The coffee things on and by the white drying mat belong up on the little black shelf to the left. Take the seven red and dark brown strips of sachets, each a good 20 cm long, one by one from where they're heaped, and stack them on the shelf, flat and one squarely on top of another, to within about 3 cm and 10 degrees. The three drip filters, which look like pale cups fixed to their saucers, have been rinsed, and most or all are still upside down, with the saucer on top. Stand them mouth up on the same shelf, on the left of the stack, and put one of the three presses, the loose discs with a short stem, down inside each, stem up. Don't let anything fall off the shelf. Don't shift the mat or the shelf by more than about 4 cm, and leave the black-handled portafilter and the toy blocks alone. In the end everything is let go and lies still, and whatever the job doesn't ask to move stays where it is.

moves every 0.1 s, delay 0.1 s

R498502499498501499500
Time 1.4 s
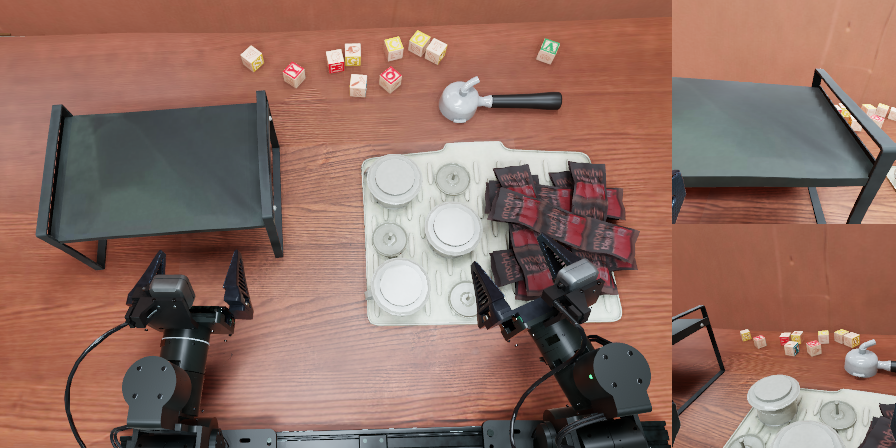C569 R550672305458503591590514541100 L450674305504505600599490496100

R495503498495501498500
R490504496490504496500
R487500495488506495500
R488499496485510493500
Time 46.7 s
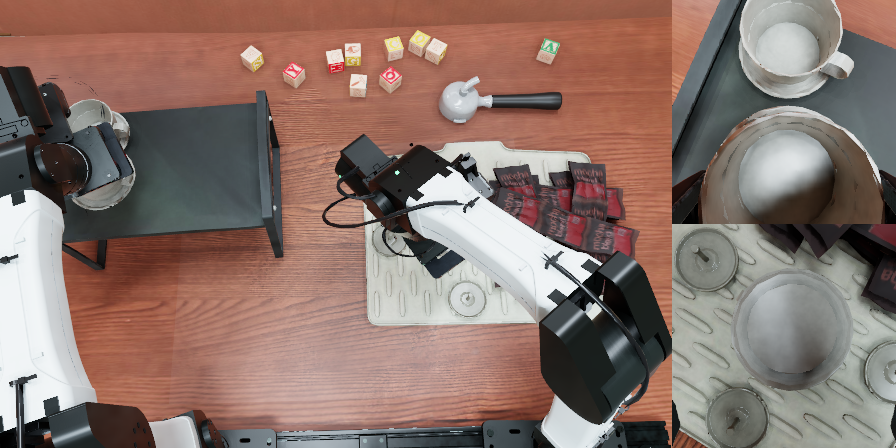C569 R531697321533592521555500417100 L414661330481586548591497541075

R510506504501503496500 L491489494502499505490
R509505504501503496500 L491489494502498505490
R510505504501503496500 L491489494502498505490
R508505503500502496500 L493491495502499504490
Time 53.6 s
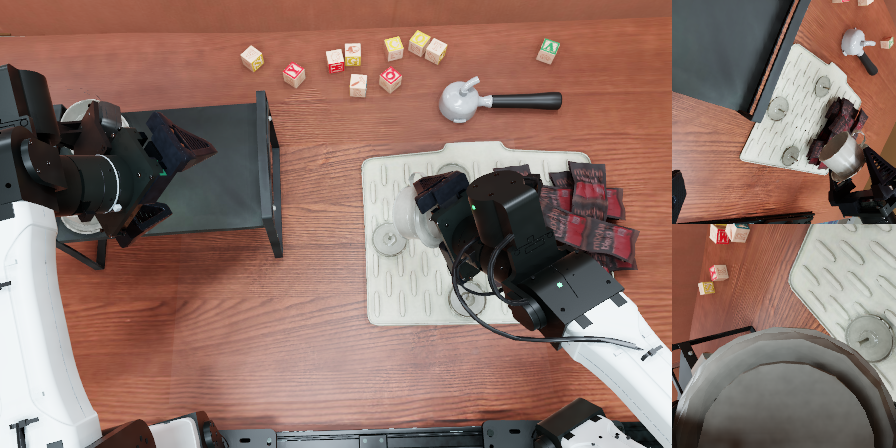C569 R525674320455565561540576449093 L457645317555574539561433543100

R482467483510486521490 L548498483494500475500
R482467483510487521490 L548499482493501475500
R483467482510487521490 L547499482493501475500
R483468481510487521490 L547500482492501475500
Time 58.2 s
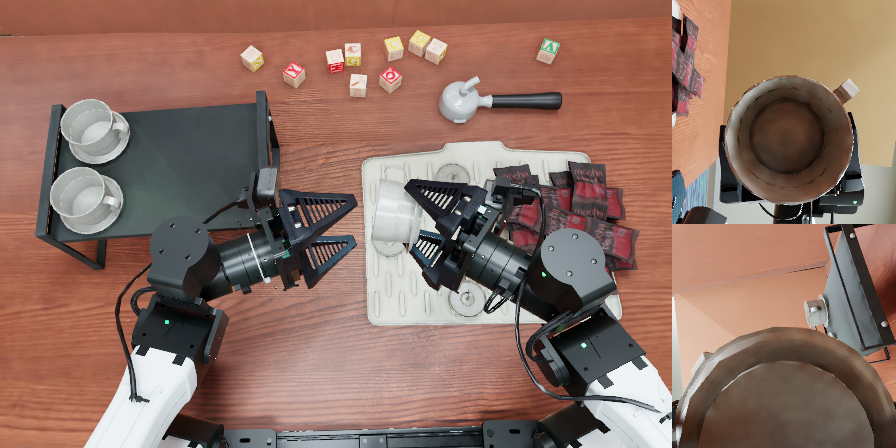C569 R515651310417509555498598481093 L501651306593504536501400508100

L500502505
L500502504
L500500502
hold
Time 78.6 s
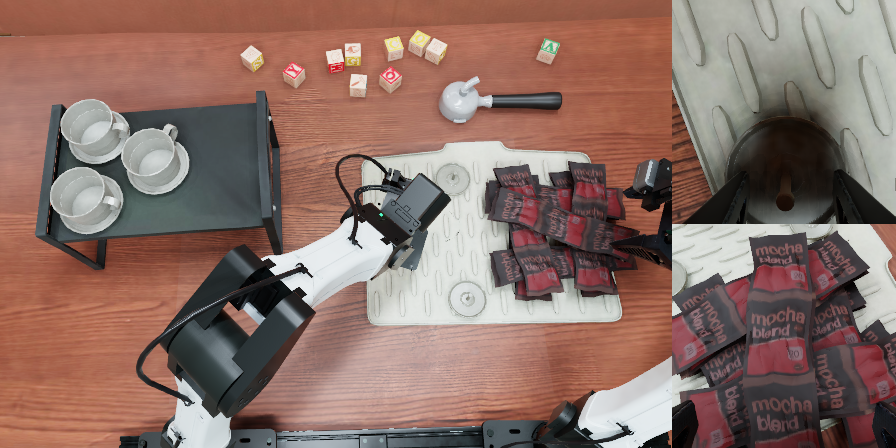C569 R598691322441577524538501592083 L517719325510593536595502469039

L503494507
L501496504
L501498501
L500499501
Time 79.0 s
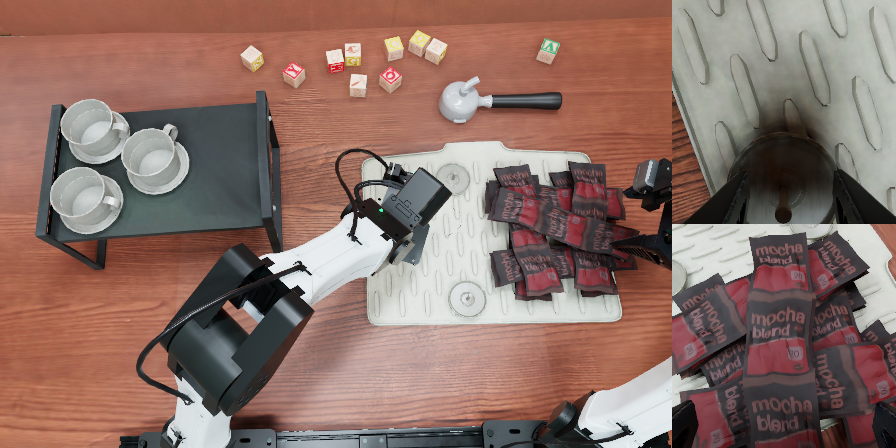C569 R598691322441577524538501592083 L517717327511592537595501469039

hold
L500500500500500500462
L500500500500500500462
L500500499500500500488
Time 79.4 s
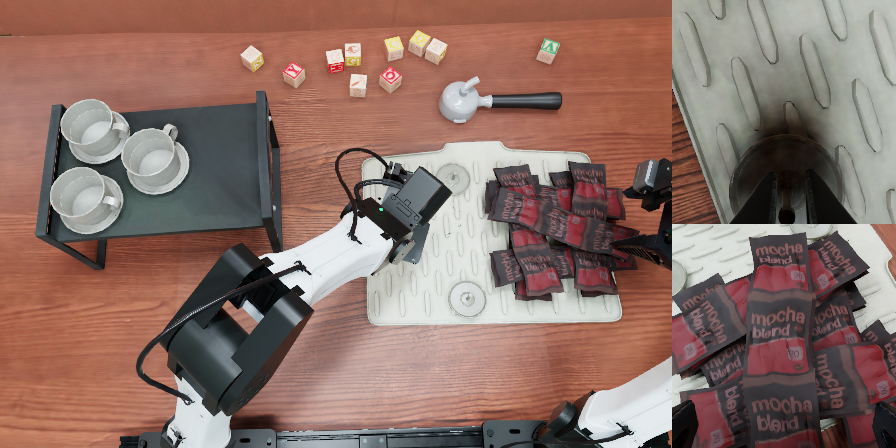C569 R598691322441577524538501592083 L517717327511592537595501469006

L500500499500500500495
L500500499500500500495
L500500499500500500495
L501492500501500500495
L501484500502500499495
L499470501
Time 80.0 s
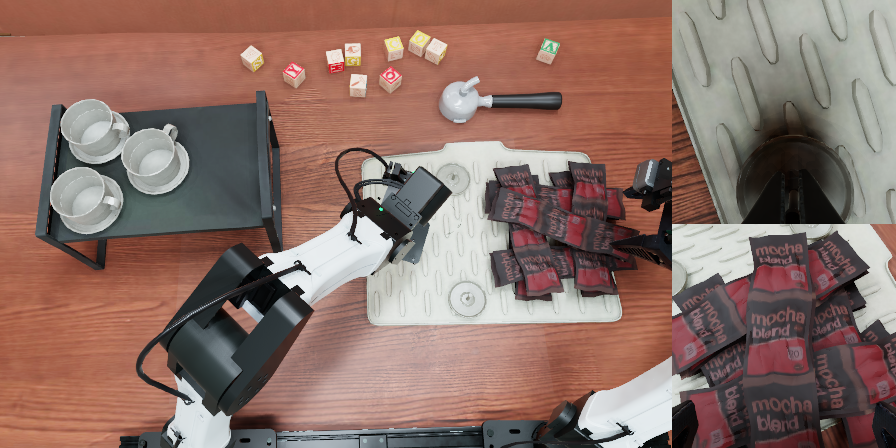C569 R598691322441577524538501592083 L517717327511592537595501469006

L497455502503499498495
L498444505504498496495
L494438510506496495495
L488440511505495496495
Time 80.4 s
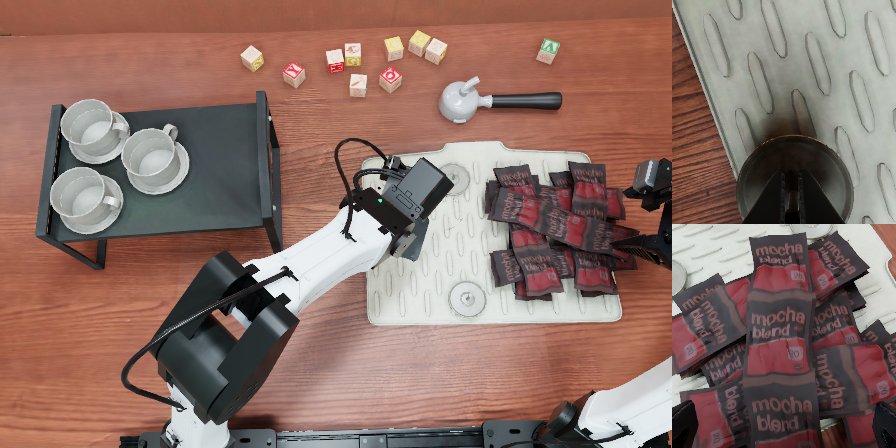C569 R598691322441577524538501592083 L515705327509593536595502470006

L482444509504493497495
L487455508504494497495
L487455507504494497495
L484453506504494498495
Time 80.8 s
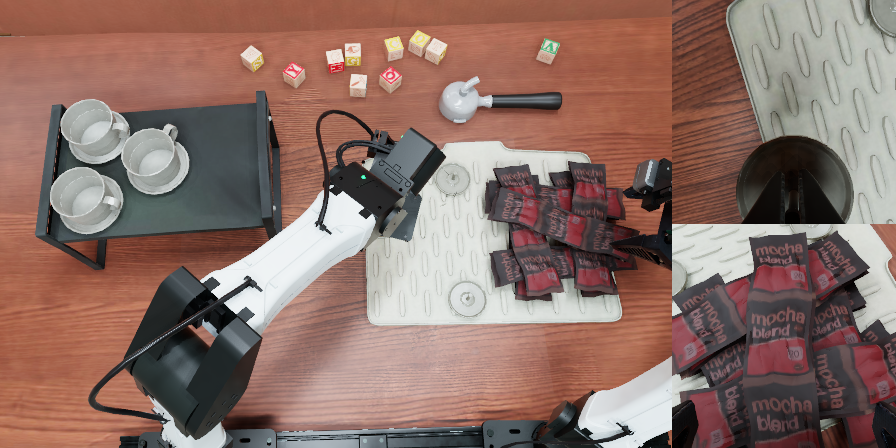C569 R598691322441577524538501592083 L511695329508593536597502474006

L480447508504492497495
L485452508505493496495
L483452508505493496495
L479454505504493498495
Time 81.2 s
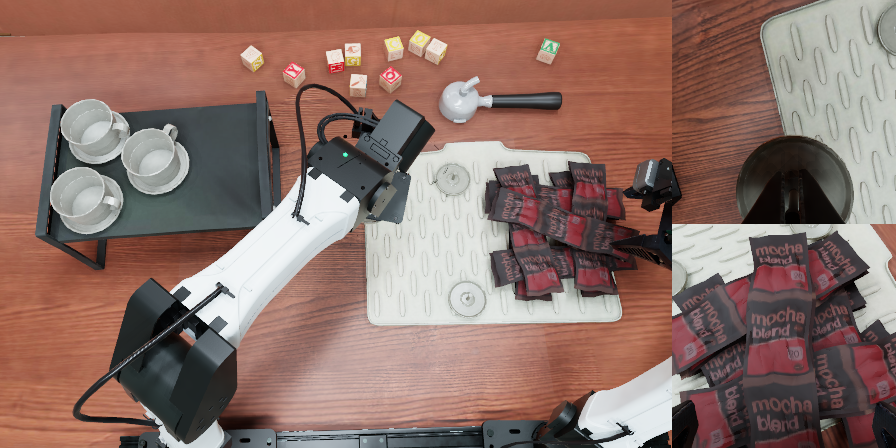C569 R598691322441577524538501592083 L506684331506593536598502479006

L476450507504492498495
L481455506505493497495
L478457507505493497495
L472459506504492498495
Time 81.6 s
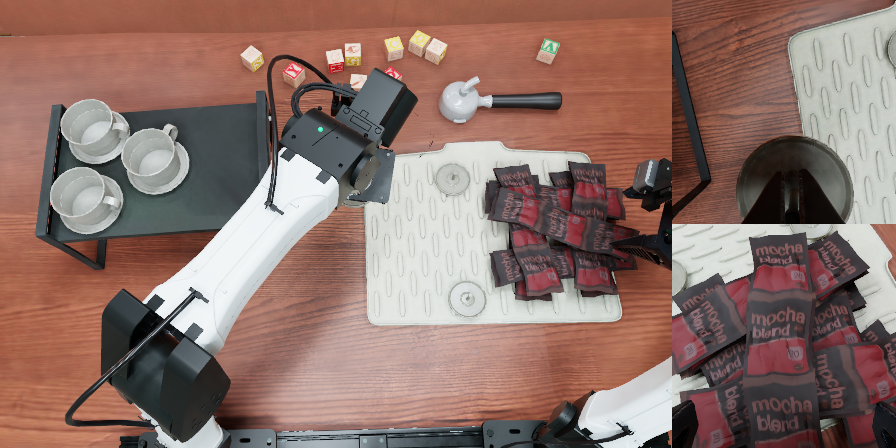C569 R598691322441577524538501592083 L500674333504593537599502485006

L467458507504491498495
L465459508504492498495
L464462507504492498495
L462466508504493498495
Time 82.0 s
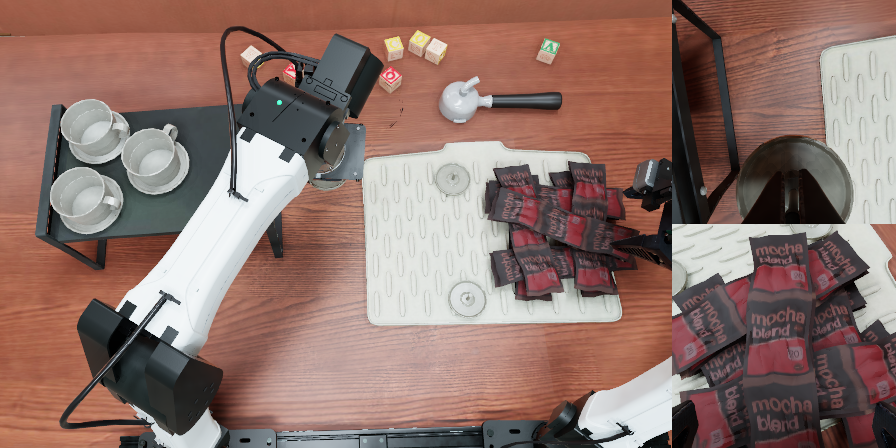C569 R598691322441577524538501592083 L488664336500593537600502495006

L461470507503494499495
L459474506503495499495
L460477506503495499495
L459482505502496499495
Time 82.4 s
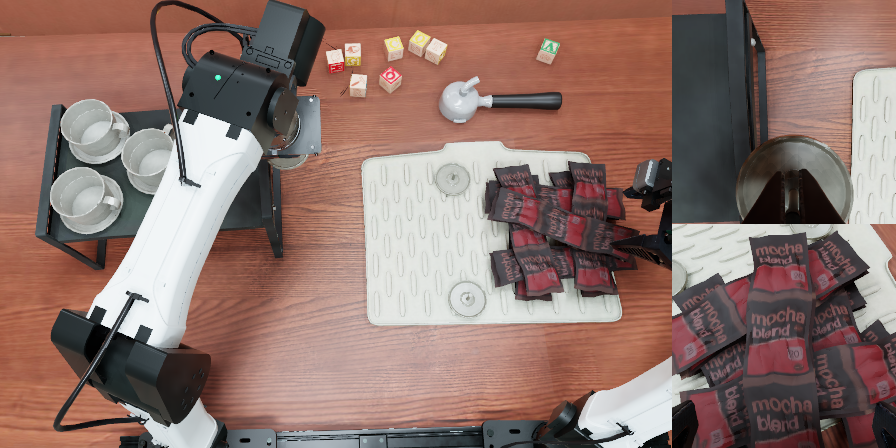C569 R598691322441577524538501592083 L475659340497592538600502504006

L459483505502496499495
L459487506501497499495
L460489506501497500495
L461493507501497500495
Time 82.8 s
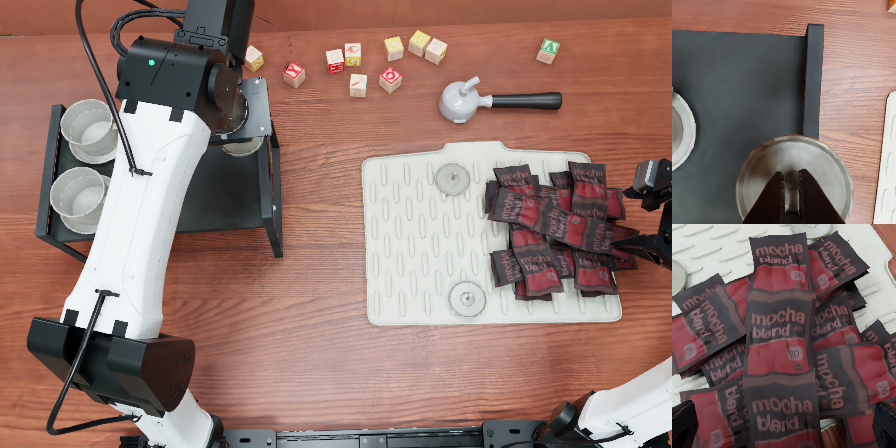C569 R598691322441577524538501592083 L460655344494592539599501512006

L462498507500497500495
L461501508499497500495
L461502509499497500495
L462502510499497500495
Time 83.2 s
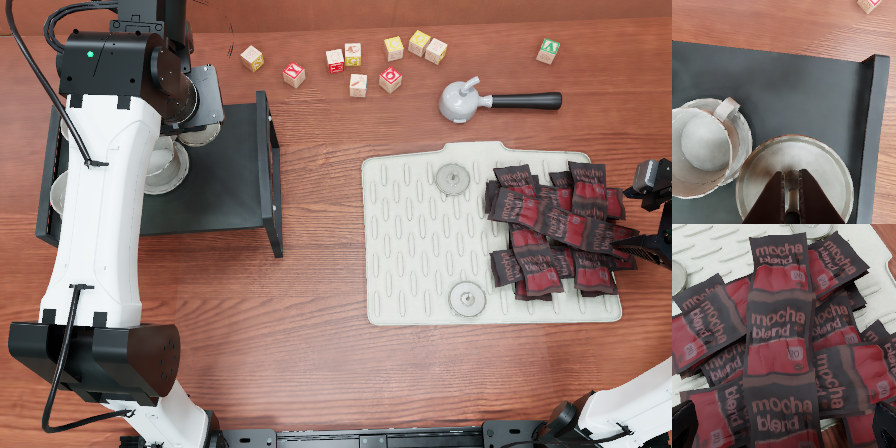C569 R598691322441577524538501592083 L445655347491592539598501519006

L462501509499497500495
L462502509499497500495
L462503508499497499495
L462504508499497499495
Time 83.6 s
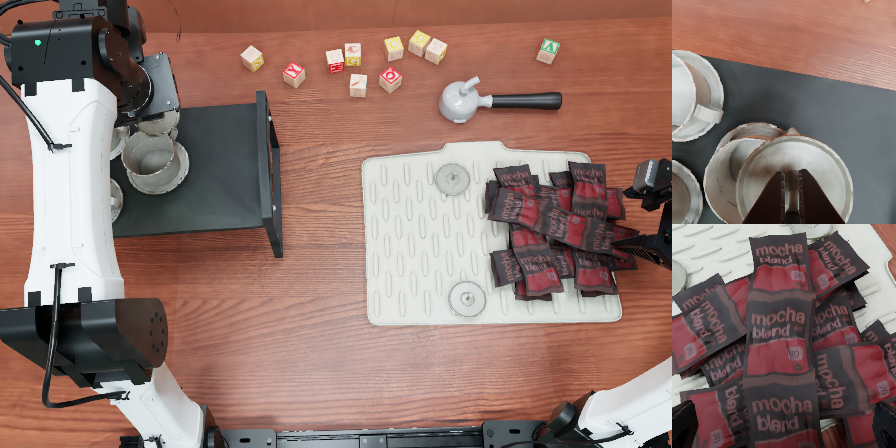C569 R598691322441577524538501592083 L431655351489592539597501525006

L462506509498497499495
L463507509499497499495
L466509509499497500495
L477506505
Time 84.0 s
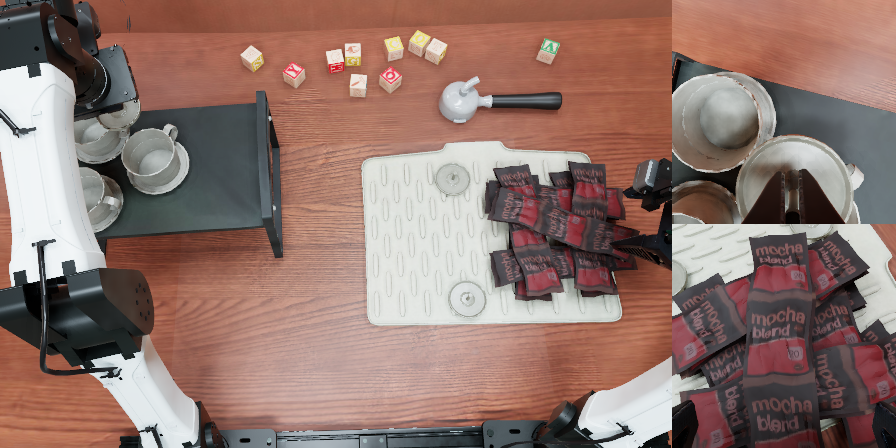C569 R598691322441577524538501592083 L416658354486592537595502531006

L482505504499499499495
L484504503499499499495
L483504504500498499495
L485505503
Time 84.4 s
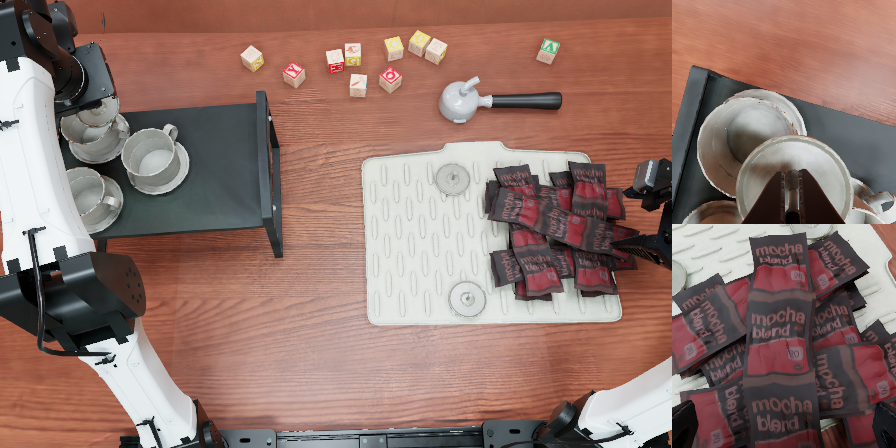C569 R598691322441577524538501592083 L410659356485592537594502534006

L490504501
L493505500
L495506499499500499495
L496507500
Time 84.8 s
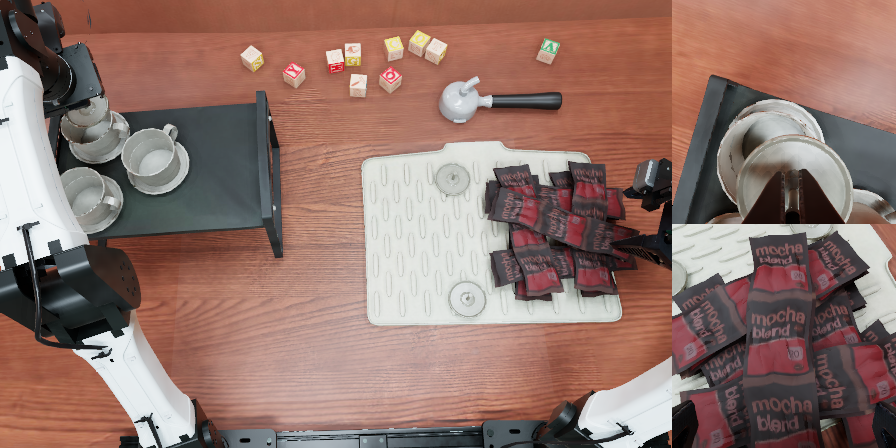C569 R598691322441577524538501592083 L407660356485592537594502534006

L495510500
L495512500
L496513498497499498495
L498510498
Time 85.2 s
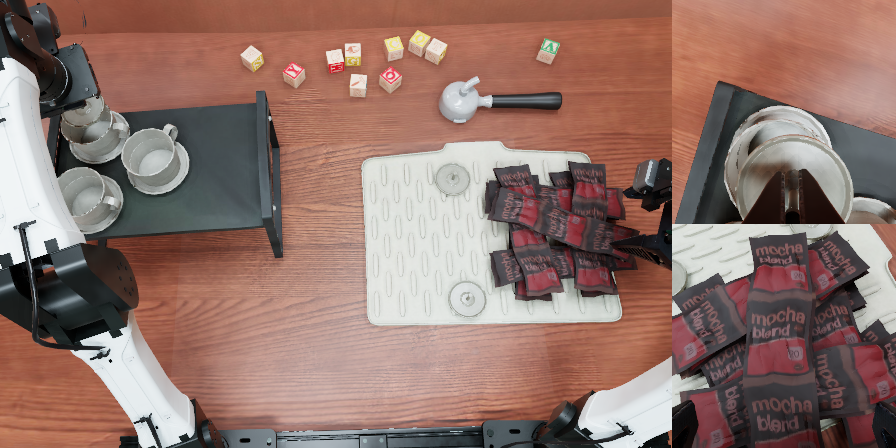C569 R598691322441577524538501592083 L405661357484592537594502535006

L500508499
L501508499
L501507499
L501505498
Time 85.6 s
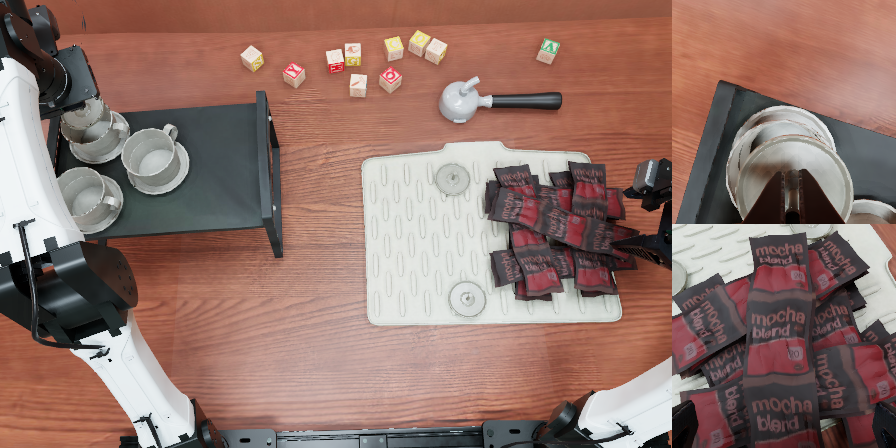C569 R598691322441577524538501592083 L405662357485592536594502535006

L501505498
L500505498
L500504498
L500503499
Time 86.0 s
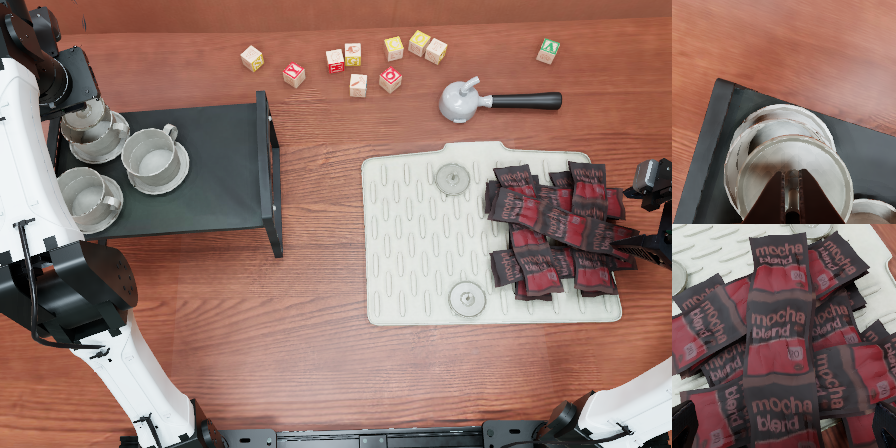C569 R598691322441577524538501592083 L405663357485592536594501535006

L501502499
hold
hold
hold
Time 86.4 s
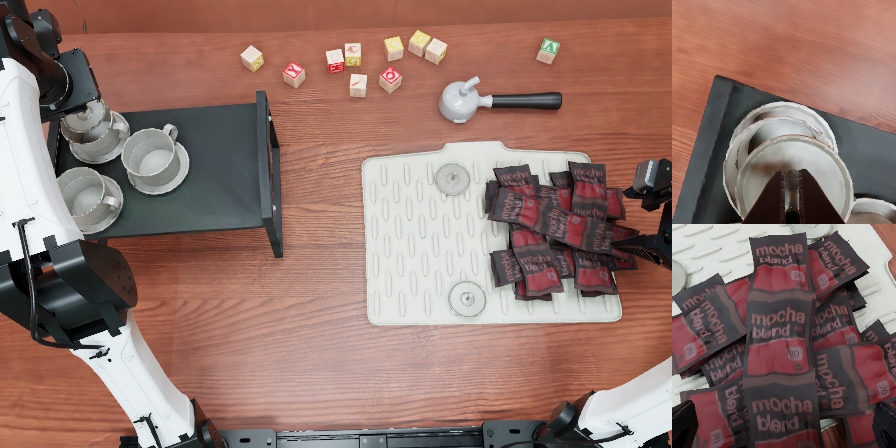C569 R598691322441577524538501592083 L405664356486593535594501535006

hold
L499502500
L497505500
L496505501
L495502501
L494500501503501501495
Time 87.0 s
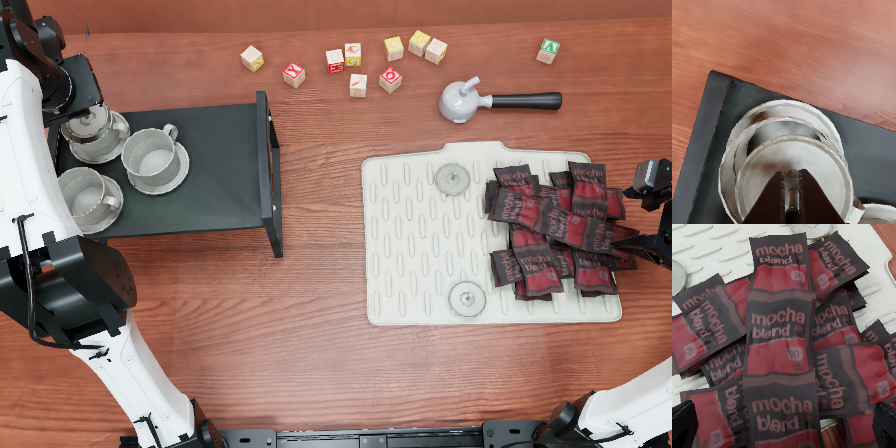C569 R598691322441577524538501592083 L404668356487593533593501536006

L496497500503501502495
L498491499503501502495
L500485499504501502495
L500482500505501502495
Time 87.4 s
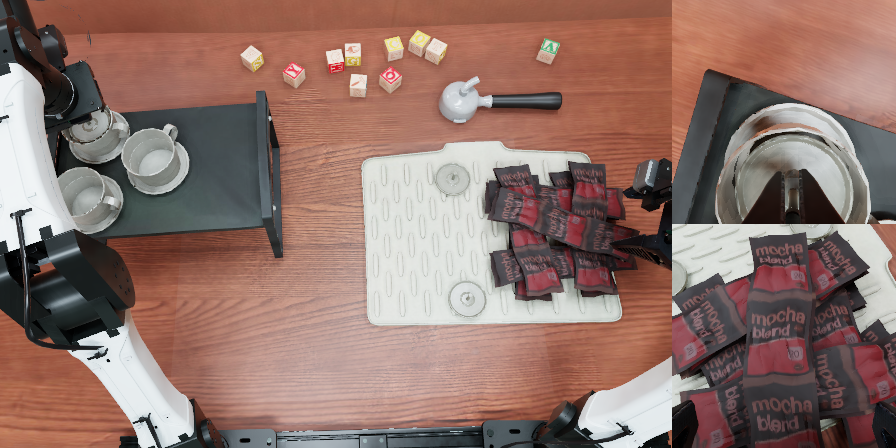C569 R598691322441577524538501592083 L403671357487594532593500536006

L500482500505501502495
L500482499504501502495
L500483499504501502495
L500485499504501502495
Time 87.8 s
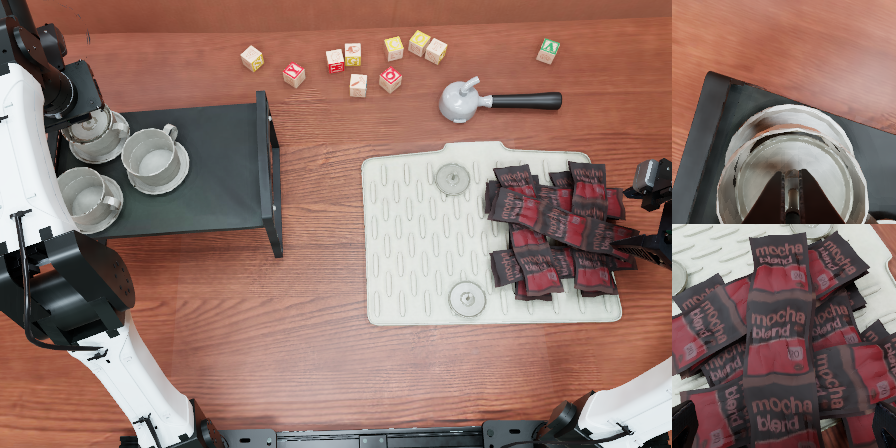C569 R598691322441577524538501592083 L403670357487593533593500536006

L500489500503501502495
L500495500
L500502500
L499505500
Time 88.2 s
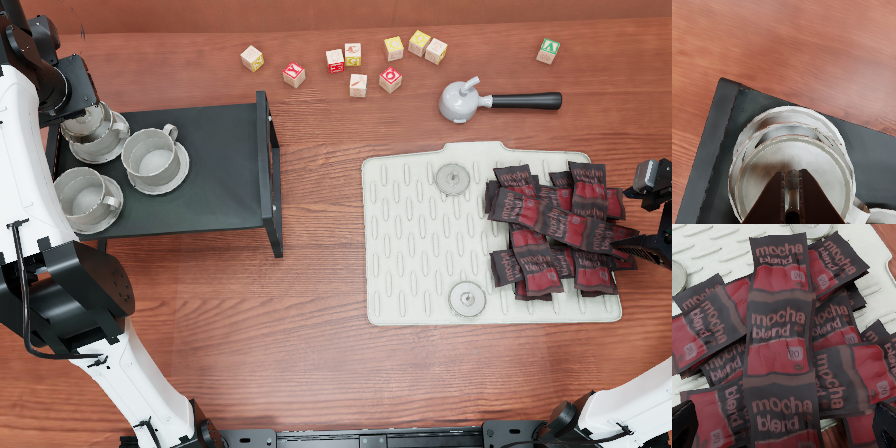C569 R598691322441577524538501592083 L403666356485592537594501535006

L499504500
L499505500
L499504500
L500504500
L499503500
L499503500
L500503500
L499503500
L499506501
L499508501
L499512501
L500513500
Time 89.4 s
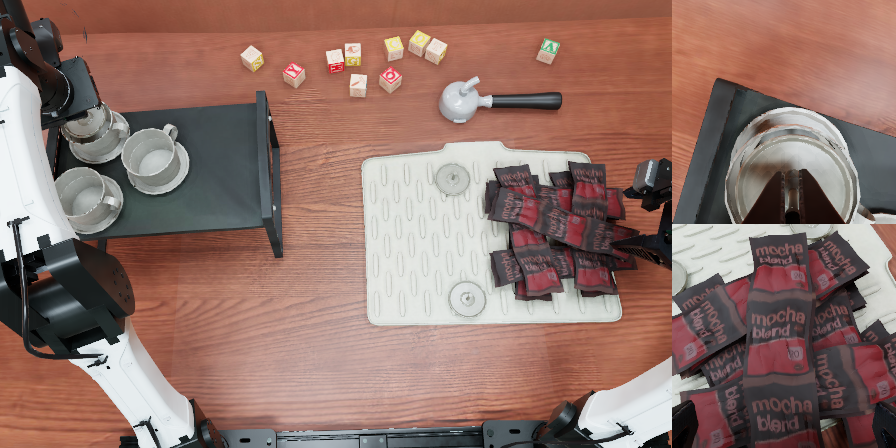C569 R598691322441577524538501592083 L403669357486592536594501535006

L500513498
L500508498
L501502497
L500494498
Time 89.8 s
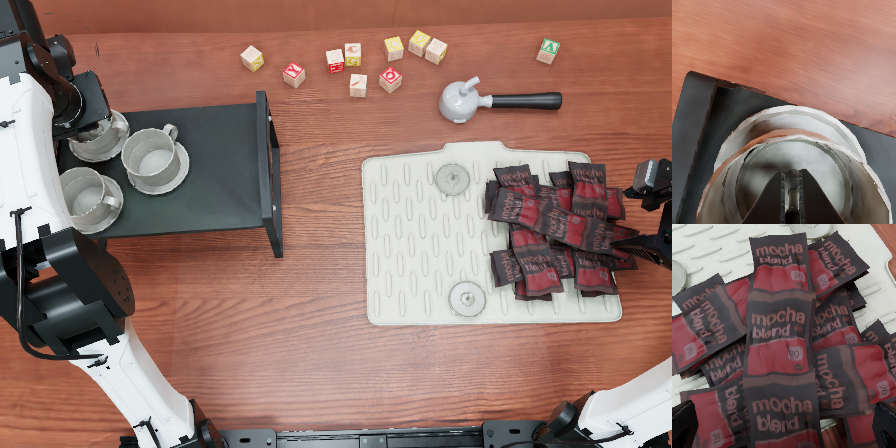C569 R598691322441577524538501592083 L403678357487593533594501535006

L500492497503500501495
L500492498503500501495
L500495498
L500496498
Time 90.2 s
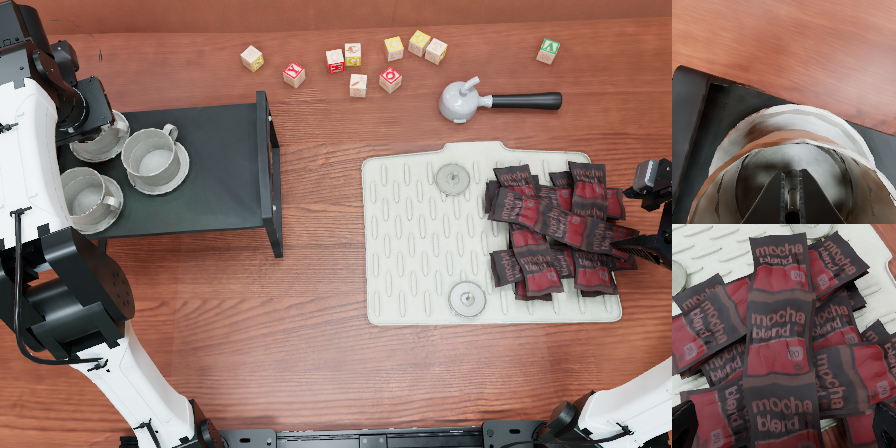C569 R598691322441577524538501592083 L403679357486593534594501535006

L500497498
L500496498
L500496498
L500496498
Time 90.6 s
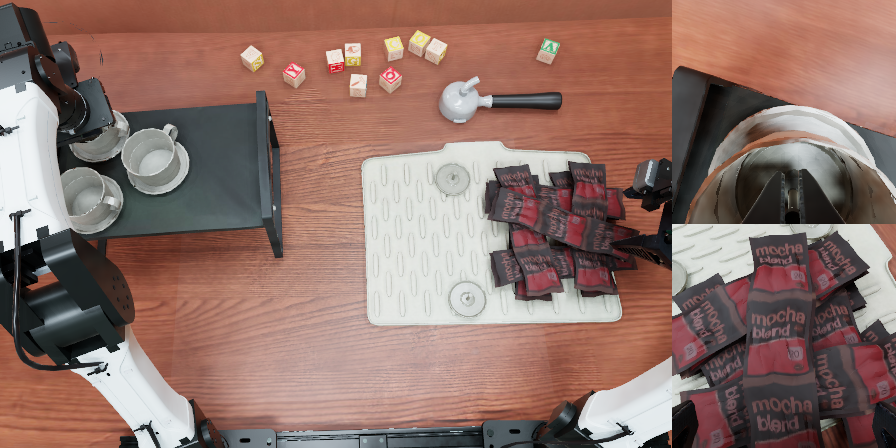C569 R598691322441577524538501592083 L403679357486593535594501535006

L500496498
L500496498
L500496498
L500496499
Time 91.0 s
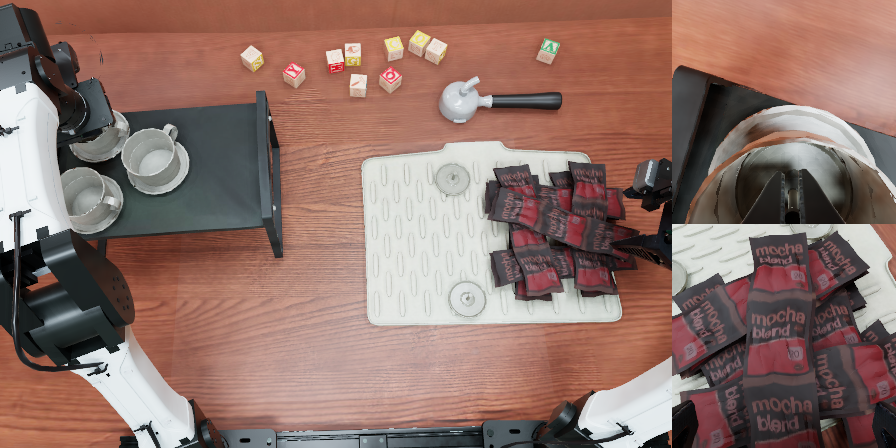C569 R598691322441577524538501592083 L403679357486593535594501535006

L500496499
L500496499
L500496499
L500497500
L501498500
